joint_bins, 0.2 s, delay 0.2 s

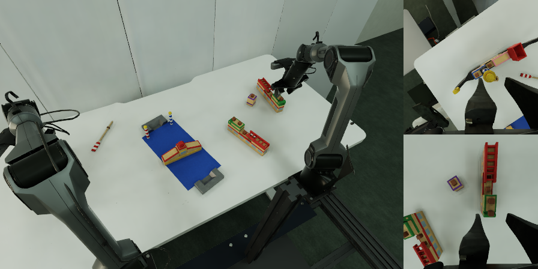R joints -28 106 -69 8 43 -28, 355 -481 109, 23 -2 -97, -11 -99 0, 57. L joints 12 108 -86 13 64 -51, 386 439 179, 8 23 -97, 85 -52 -6, 48. Camera -179 207 804, 55 -30 -78, -48 -88 0

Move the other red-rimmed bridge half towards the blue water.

128 128 128 128 128 128 148 128 128 128 128 128 128 122
